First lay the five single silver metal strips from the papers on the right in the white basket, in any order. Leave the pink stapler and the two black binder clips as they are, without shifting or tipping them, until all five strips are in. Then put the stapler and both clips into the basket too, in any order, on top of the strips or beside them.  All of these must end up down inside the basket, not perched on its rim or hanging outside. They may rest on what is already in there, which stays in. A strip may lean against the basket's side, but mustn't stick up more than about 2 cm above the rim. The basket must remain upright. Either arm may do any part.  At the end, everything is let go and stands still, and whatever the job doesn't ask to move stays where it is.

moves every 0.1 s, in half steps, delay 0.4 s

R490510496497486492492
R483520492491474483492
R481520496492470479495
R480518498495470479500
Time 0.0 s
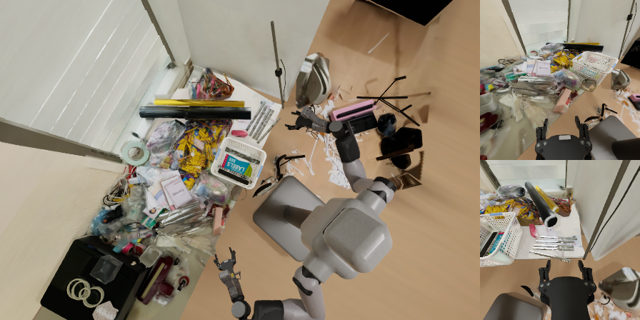C582 R564817351428558537547502588070e650808266 L476816180468559574592501540070e578788122

R479520497495468479492
R479520497495468479492
R479520499498470479495
R477520498499470477500
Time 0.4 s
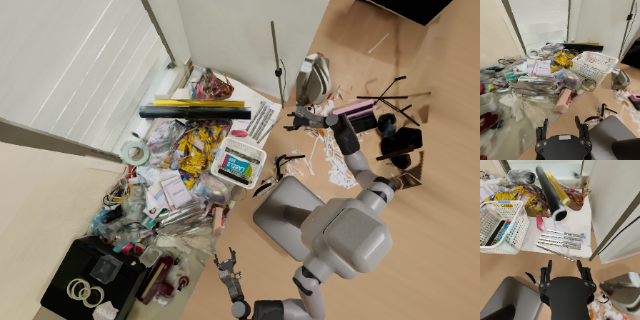C582 R560821349430568521531503595063e653804276 L476816180468559574592501540070e578788122

R480520498501468479492e493434584
R479518499501468479492e489430580
R486520506503470476494
R480516501503470479500
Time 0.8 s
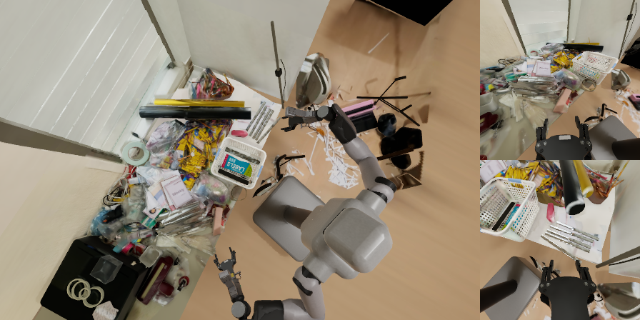C582 R555827346440580500506504600056e652794294 L476816180468559574592501540070e578788122

R477516501506470479492
R474516498506470479492e448450544
R473514494506470481495e446448540
R480514504511470480500
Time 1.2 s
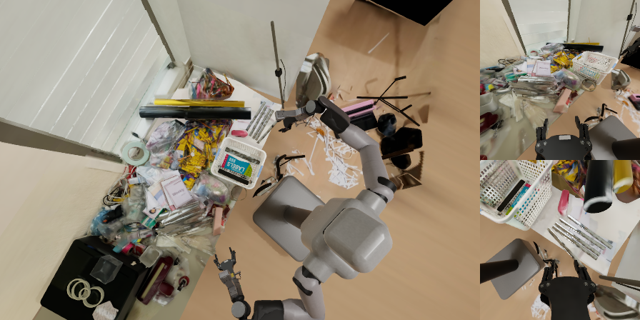C582 R552831345452587489486504599048e648784306 L476816180468559574592501540070e578788122

R477516501509470478492
R473516494508468480492
R474514498512468481495
R476516499514470483500
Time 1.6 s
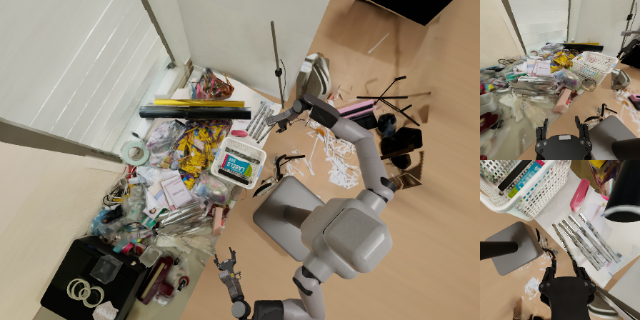C582 R548836344471595485462504593041e636774315 L476816180468559574592501540070e578788122

R477516495512472484491
R481512496509476487491
R484508496508480488495
R490504499505490494500
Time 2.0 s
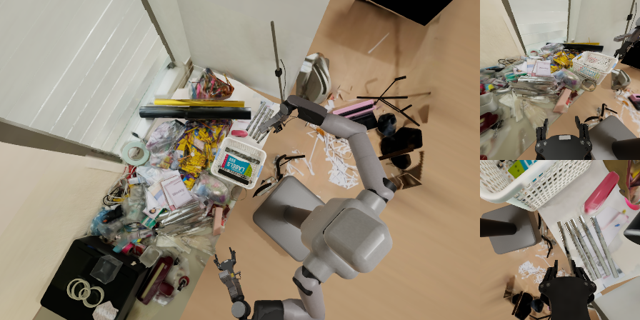C582 R543841343488598487443504582033e624767318 L476816180468559574592501540070e578788122

R491504497504490496500
R493508499505488494500e477476501
R490508496507488493500e472472501
R490504505510486493500
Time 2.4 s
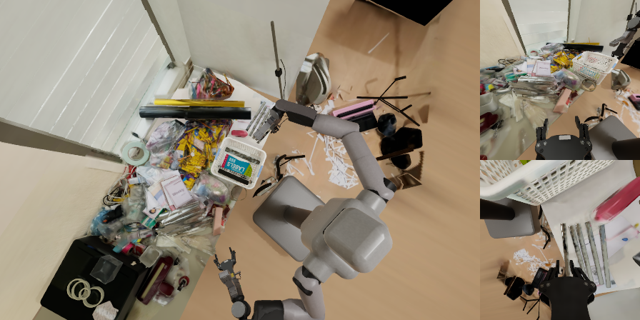C582 R540843342497600491433504574025e615762318 L476816180468559574592501540070e578788122

R489506500507488496500
R493504499503494497500
Re494490500
Re497490503
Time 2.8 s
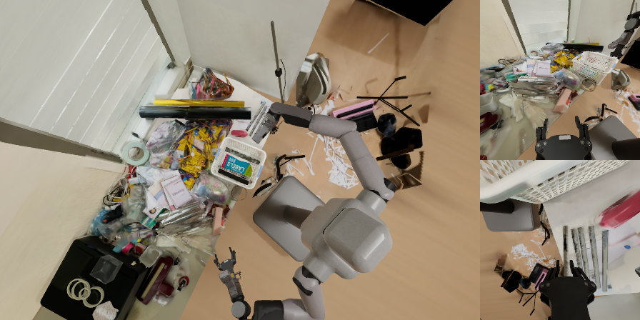C582 R539844342502600495427505569025e611759318 L476816180468559574592501540070e578788122

hold
hold
hold
hold
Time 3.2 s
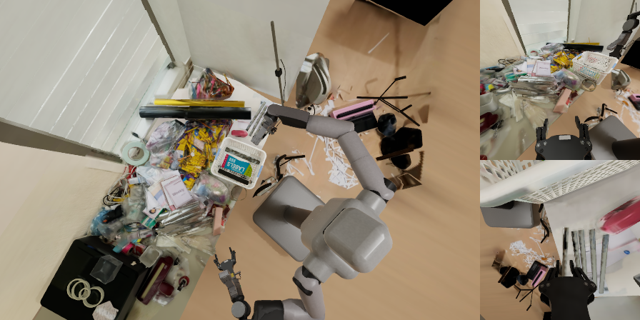C582 R538845342504600496425505566025e608758317 L476816180468559574592501540070e578788122

R500506500
R500512500
R501516499500502500500
R503516497
R503516497500504500500e493488502
R501512499e490482502
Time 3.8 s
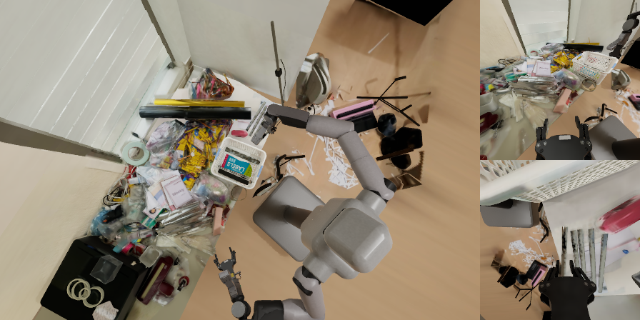C582 R538846342503600497425504566025e608758317 L476816180468559574592501540070e578788122

R504508507
R502508504
R501512499
R501516499
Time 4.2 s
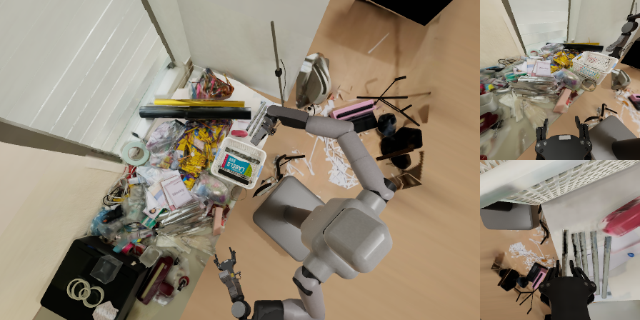C582 R538849341502600496426505567025e607758317 L476816180468559574592501540070e578788122

R501516499e487494496
R501516499e487492496
R504508504
R504508501
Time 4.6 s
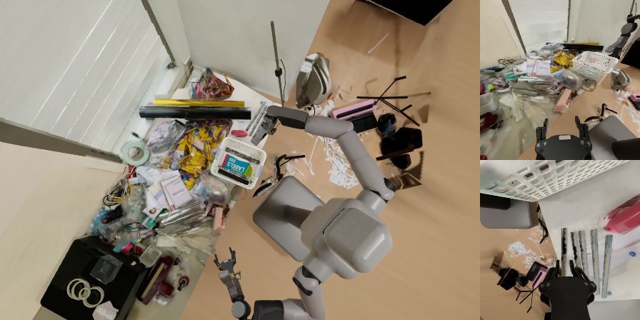C582 R538851342503600497426504567025e606757317 L476816180468559574592501540070e578788122

R500500500
hold
hold
hold
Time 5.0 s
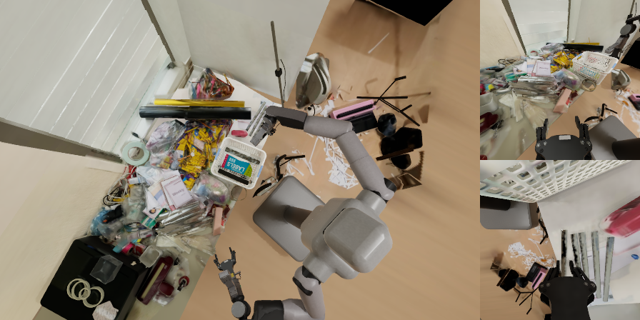C582 R537852342502600497426504567024e605756316 L476816180468559574592501540070e578788122

hold
R504504501500500500492
R509506503500500500492
R507506501500500500479
R504504501499500499483
R503502500499500499487
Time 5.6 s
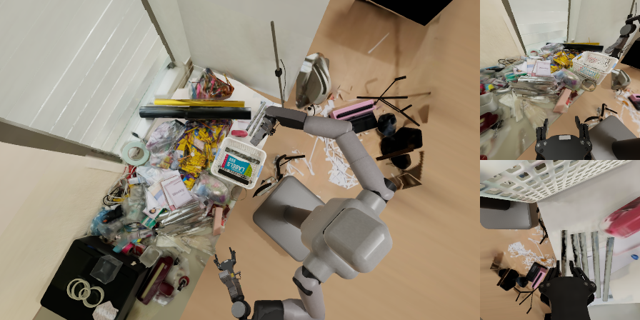C582 R537852342503600497426504567023e605756316 L476816180468559574592501540070e578788122

R503502500500500500487
R503502497500500500487
R503490497
R501478499
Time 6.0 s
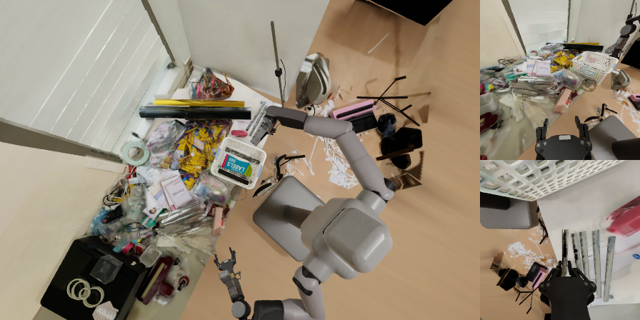C582 R538852342503600497426504567014e605756316 L476816180468559574592501540070e578788122

R500458503
R500446503e510458512
R500464503e506466508
R500484508
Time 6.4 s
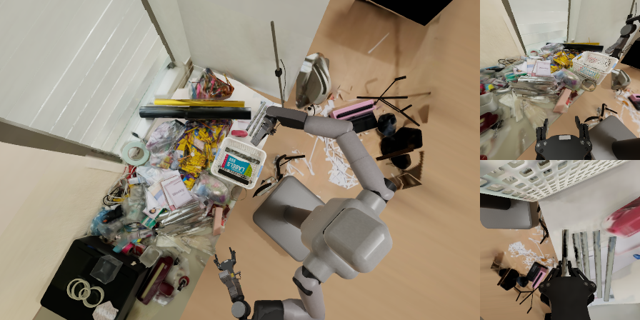C582 R538850341503600497426505567014e606754317 L476816180468559574592501540070e578788122

hold
hold
hold
R493454490500492500490
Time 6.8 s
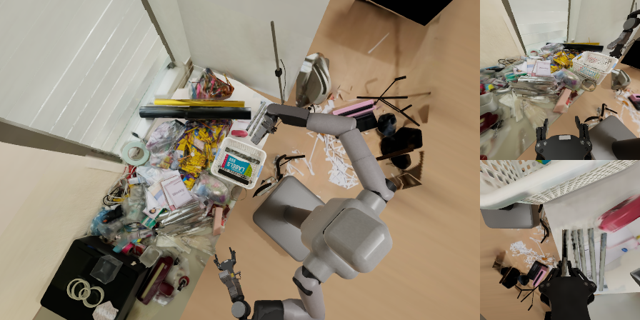C582 R538844342503600497426504567014e607749318 L476816180468559574592501540070e578788122

R485408481501486501490
R474388478504482504490
R475394477503480503490
R471416470503476503490
R466434466504472504490e486442492
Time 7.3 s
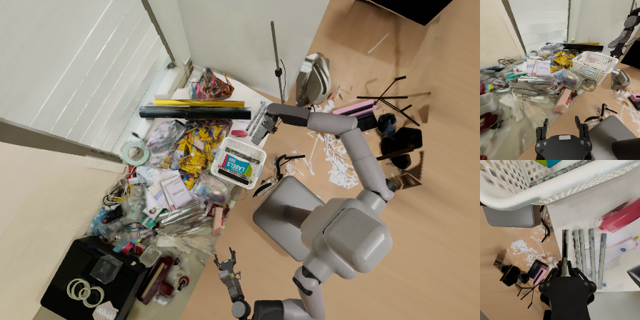C582 R538838340504600496424505565014e607747319 L476816180468559574592501540070e578788122

R463462452504468504490e477448487
R460478455507464504490
R458492448503462503490
R456496445503462503490
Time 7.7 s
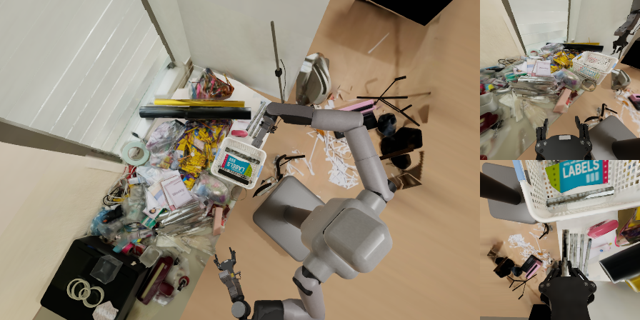C582 R532819333502600498413503550014e607736319 L476816180468559574592501540070e578788122

R455498442503462506490e465478479
R455498442503462506490e464472477
R460498449506462503490
R458498445503462503490
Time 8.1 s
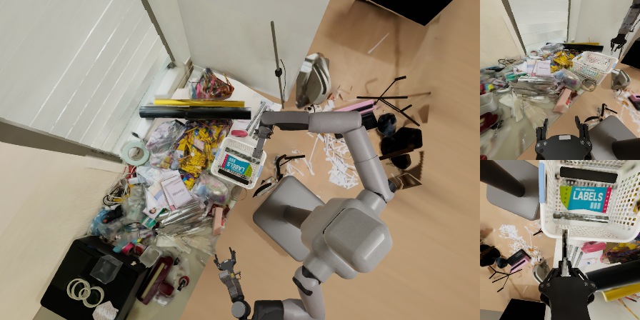C582 R525816325500600501404500529014e602730317 L476816180468559574592501540070e578788122

R457500444502464504490
R456500445500464506490
R458500442500462506490e463486469
R455500442500462506490e462484467
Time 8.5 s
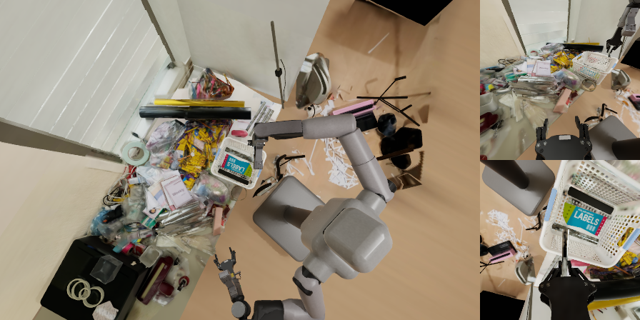C582 R516816313496600503400496502014e596727312 L476816180468559574592501540070e578788122

R458498448503464503490
R458500448502464504490
R463518452500468506490
R470532459499476504490
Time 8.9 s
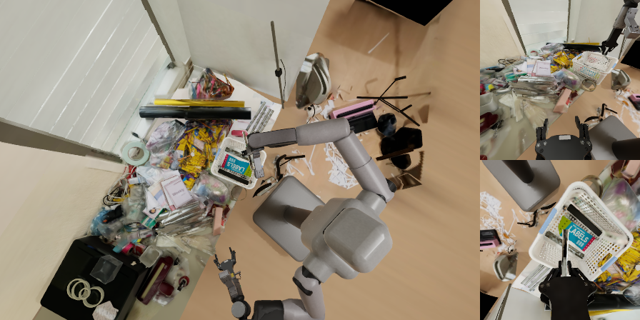C582 R506816300491600501405492471014e588726307 L476816180468559574592501540070e578788122

R485554475500486500490
R495570487500494500490
R501560493
R503560494
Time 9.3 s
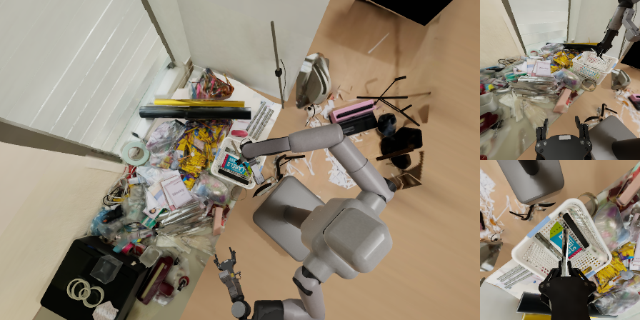C582 R499817293488599500413489452014e583727302 L476816180468559574592501540070e578788122

R500564497
R504564496
R503540497e499540499
R501532496e500538500
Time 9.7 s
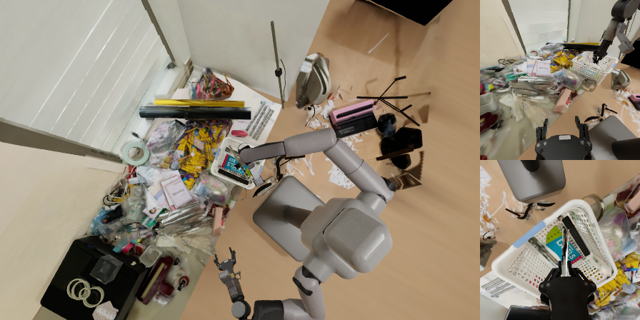C582 R497830290487599499415489449014e579734300 L476816180468559574592501540070e578788122

R500532494
R503532497
R501526496
R500522497
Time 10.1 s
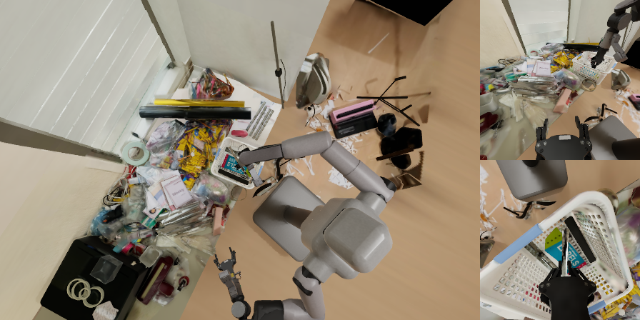C582 R498839290488599500415489448014e578741299 L476816180468559574592501540070e578788122

R500518497
R500516497e501526499
R500516497e503528500
R503518494
